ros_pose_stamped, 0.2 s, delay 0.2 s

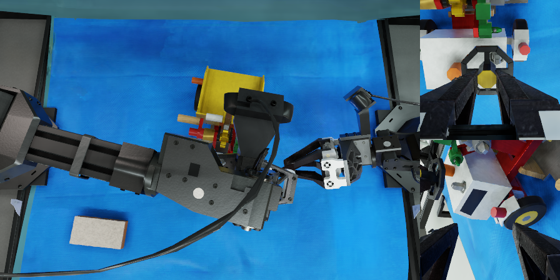R -60 -130 135, -5 91 -42, 42 -36 -83, 48. L -76 -29 171, 26 -2 -96, -17 -99 -3, 15. Camera -136 20 657, 23 -1 -97, 1 -100 1
right_pose: {position: {x: -0.0600, y: -0.1297, z: 0.1351}, orientation: {x: -0.820, y: -0.196, z: -0.097, w: 0.530}}
right_gripper: {position: 0.0484}
left_pose: {position: {x: -0.0755, y: -0.0290, z: 0.1715}, orientation: {x: -0.988, y: 0.084, z: -0.133, w: 0.003}}
left_gripper: {position: 0.0149}

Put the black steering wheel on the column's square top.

right_pose: {position: {x: -0.0600, y: -0.1298, z: 0.1351}, orientation: {x: -0.820, y: -0.196, z: -0.096, w: 0.530}}
right_gripper: {position: 0.0497}
left_pose: {position: {x: -0.0733, y: -0.0374, z: 0.1751}, orientation: {x: -0.987, y: 0.090, z: -0.136, w: -0.011}}
left_gripper: {position: 0.0000}
